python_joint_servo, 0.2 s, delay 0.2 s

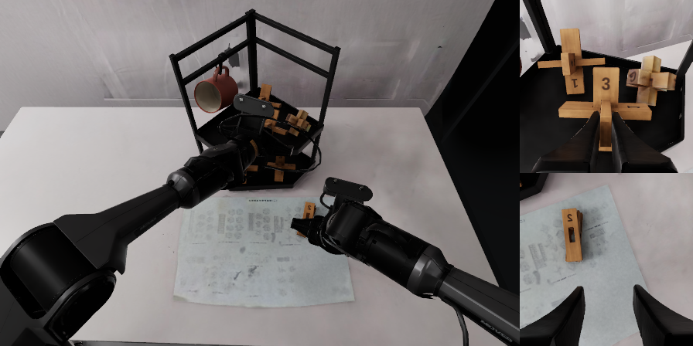R joints 48 83 -59 -25 62 76, 248 -137 152, 39 -14 -91, -30 -95 2, 41. L joints -39 107 -81 59 16 -73, 470 4 224, 83 -30 -48, -36 -93 -3, 8. Camera 10 2 715, 57 2 -82, 2 -100 -1
right.servo_j([0.842, 1.445, -1.031, -0.432, 1.077, 1.328])
right.gripper.move(0.041)
left.servo_j([-0.673, 1.872, -1.410, 1.038, 0.286, -1.277])
left.gripper.move(0.008)

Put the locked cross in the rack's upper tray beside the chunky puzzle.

left.servo_j([-0.666, 1.878, -1.407, 1.057, 0.286, -1.309])
left.gripper.move(0.000)
